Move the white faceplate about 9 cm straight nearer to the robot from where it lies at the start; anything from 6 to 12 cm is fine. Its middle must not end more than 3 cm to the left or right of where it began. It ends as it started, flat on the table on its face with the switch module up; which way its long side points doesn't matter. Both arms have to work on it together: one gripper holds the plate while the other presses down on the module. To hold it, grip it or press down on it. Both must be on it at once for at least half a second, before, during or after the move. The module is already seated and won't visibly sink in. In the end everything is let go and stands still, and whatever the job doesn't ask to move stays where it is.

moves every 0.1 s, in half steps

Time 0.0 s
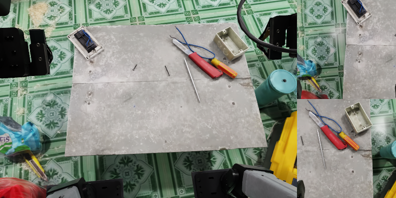C572 R569589308498590544600499506098 L446588293498589545600498509098

R480510504494502505460 L506516516502494501500
R462520509491506510460 L513532533504488501500
R440534513485508514460 L518546545508482502500
R431540515480514519460 L521550548508476502500
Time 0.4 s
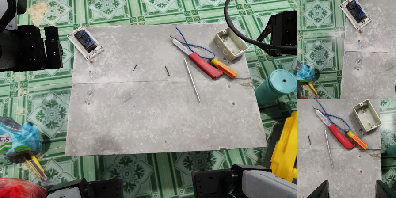C572 R562591310494592540600504506038 L449595300496588547599499511098

R436540512480514517460 L515544540508474502500
R435540514480516519473 L513542539510470503500
R431540513480518519489 L512548543510468503500
R436538512482516518500 L511546539508470502500
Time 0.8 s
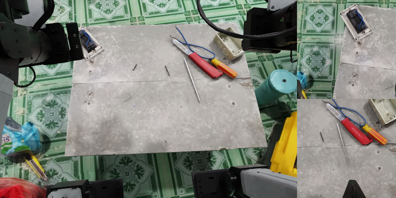C572 R553598312489595530599512499000 L453604308489586550598500521098

R429538514482516520500 L508552542507470504500
R424538515480516523500 L509558547507468504500
R426536515481514521500 L508554542505470504500
R424536515480514523500 L507558540505470504500
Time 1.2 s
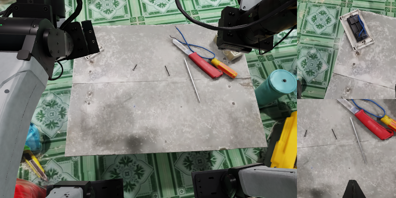C572 R543604314483596521598519491000 L456613315481584551595501533098

R420536516482514524500 L508558544509470505500
R424530515485512523500 L509554540509472505500
R421532514480512523500 L507560538507472504500
R419534513480514523500 L507560540509470505500
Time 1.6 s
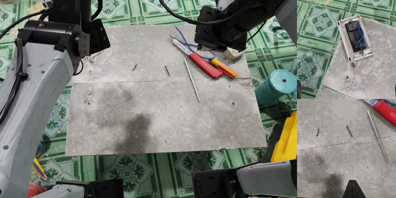C572 R532611317476596513595526483000 L459623323474581553590501543098

R423530514483512522500 L506556535509472505500
R419528513482512524500 L508562536509472505500
R421526514482512524500 L506558535511472505500
R423524514483512522500 L507558533509474505500
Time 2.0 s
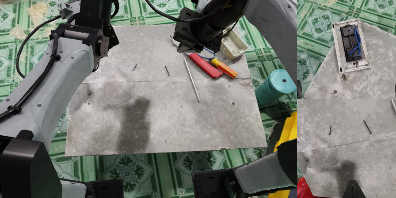C572 R522617319468595506591532475000 L461634330467578553585501553098

R443512510488508517500 L501538519505480504500
R448502512491508516500 L497530516507482504500
R450498514495506517500 L499522516510484503500
R450500514495504515500 L504528516507484504500
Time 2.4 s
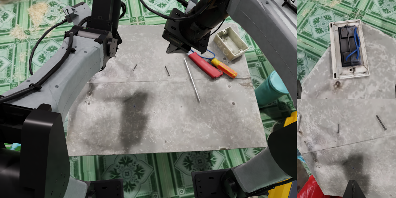C572 R517620320464593502588535469000 L462639333462576552581500558098

R455502509494504513500 L503530511503486503500
R459498511496504513500 L500522513505488504500
R463496512498502512500 L502512515508490502500
R464496510498502512500 L502510515508490502500
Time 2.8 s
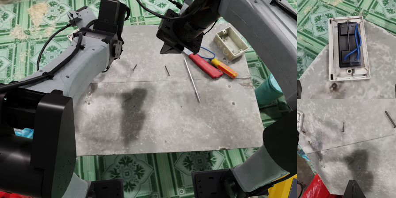C572 R513623321460592499586537465000 L462644334459576550578501562098

R464496510499500510500 L502512513506492502500
R464496510497500510500 L504512514506492502500
R468496509499500510500 L504506514506494502500
R475494507500500508500 L502500513506494502500
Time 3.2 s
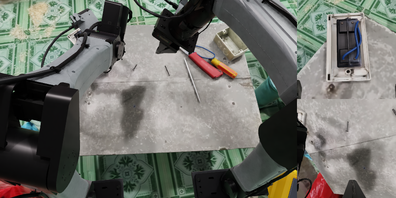C572 R510623321459591498585538463000 L463647335457576549577501564098

R479490506502500507500 L500494513506496502500
R482492505500498506500 L500490513506496502500
R482492505502498507500 L502490513506496502500
R482492505502498507500 L502490513506496502500
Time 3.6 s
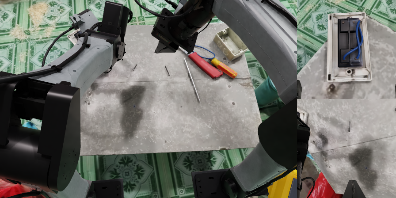C572 R509623322457590498584539463000 L462647335456576549576502565098

R484492504 L502490513506498502500
R489494503 L502488513506498500500
R495498503 L503488511
L502492507
